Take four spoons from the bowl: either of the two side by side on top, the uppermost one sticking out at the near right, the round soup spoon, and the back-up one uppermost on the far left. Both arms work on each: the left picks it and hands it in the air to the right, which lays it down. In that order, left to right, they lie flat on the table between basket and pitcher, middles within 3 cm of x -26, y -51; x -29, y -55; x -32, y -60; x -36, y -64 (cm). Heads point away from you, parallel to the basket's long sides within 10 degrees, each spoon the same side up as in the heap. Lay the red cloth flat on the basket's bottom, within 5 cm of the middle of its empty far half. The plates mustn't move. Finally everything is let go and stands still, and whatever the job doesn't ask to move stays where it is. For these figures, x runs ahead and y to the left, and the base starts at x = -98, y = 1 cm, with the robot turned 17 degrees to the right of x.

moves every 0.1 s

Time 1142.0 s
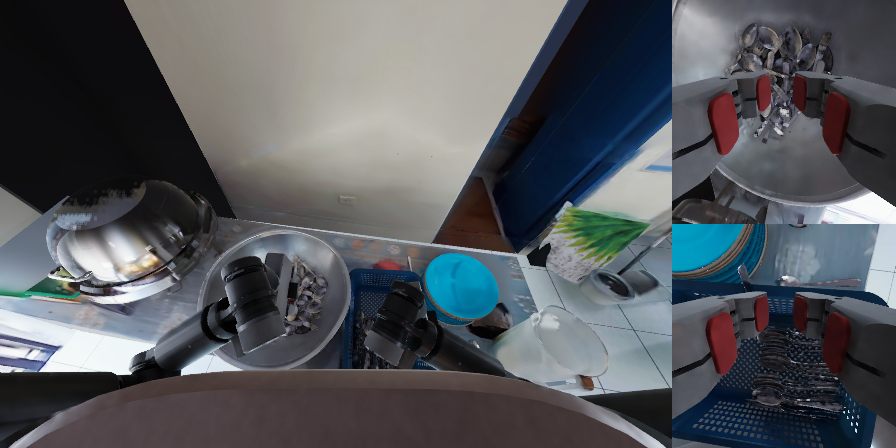C550 R568697298537593509497511401034e572621250 L463683321500596529489529405031e423618261 E500550

hold
R500499500500500500505 L500500500500500500505
hold
hold
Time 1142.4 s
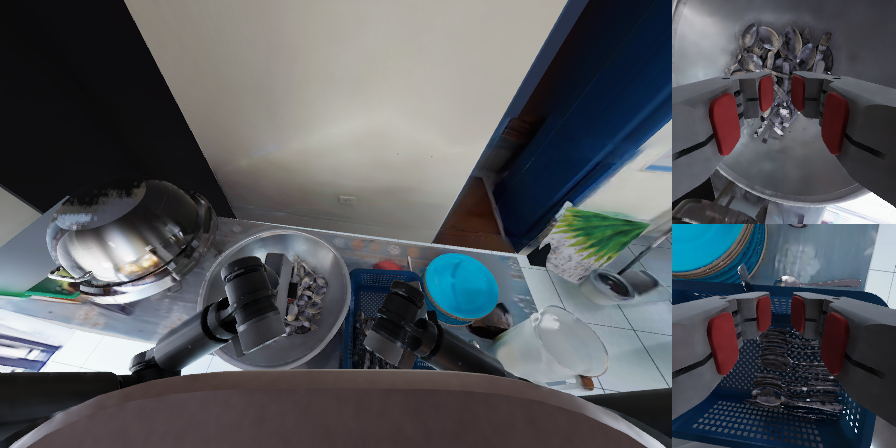C550 R568697298537593509497511401030e572621250 L463683321500596529489529405025e423618261 E500550

hold
L500500500500500500506
hold
hold
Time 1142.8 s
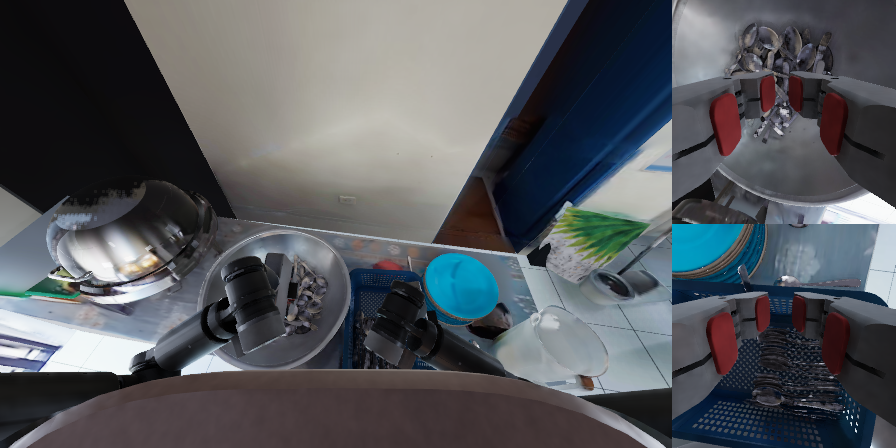C550 R568697298537593509497511401033e572621250 L463683321500596529489529405025e423618261 E500550

L500499500500500500505
L500500500500500500505
hold
R500500500500500500505
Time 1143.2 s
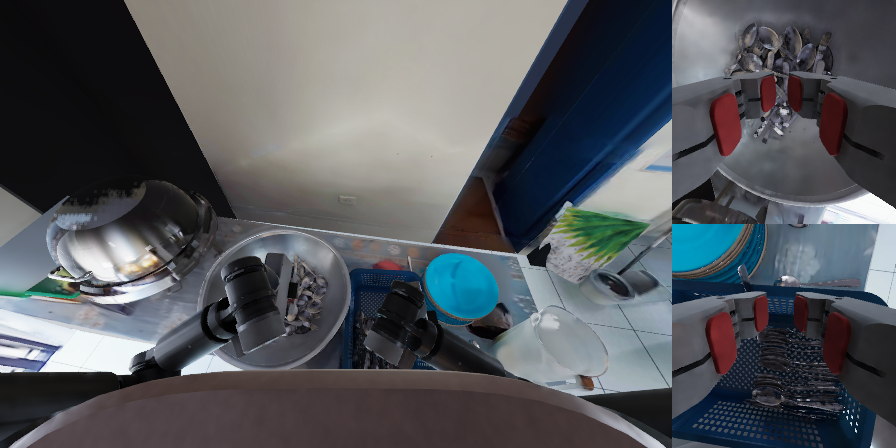C550 R568697298537593509497511401033e572621250 L463683321500596529489529405026e423618261 E500550

L500499500500500500506
hold
R500500500501500500507
L500500500500500500505
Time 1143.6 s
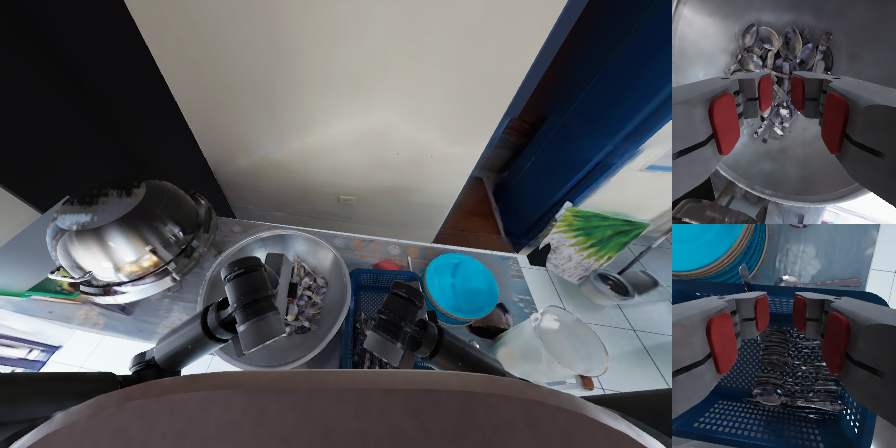C550 R568697298537593509497511401033e572621250 L463683321500596529489529405027e423618261 E500550

L500500500500500500505
R500500500500500500507
hold
L500500500500500500508
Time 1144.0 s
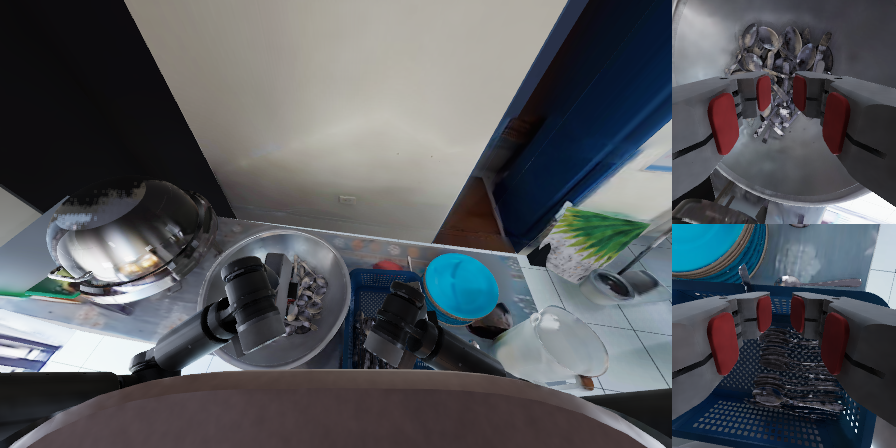C550 R568697298537593509497511401031e572621250 L463683321500596529489529405031e423618261 E500550

hold
hold
L500499500500500500506
hold
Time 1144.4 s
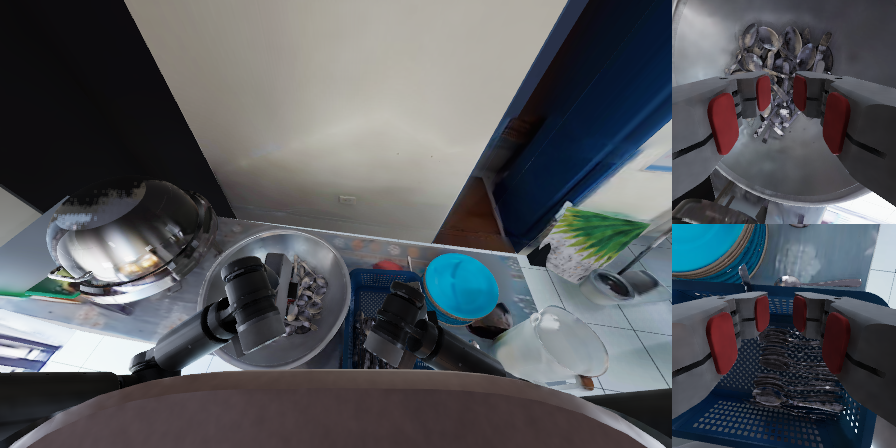C550 R568697298537593509497511401034e572621250 L463683321500596529489529405029e423618261 E500550

hold
hold
L500500500500500500507
R500500500500500500507
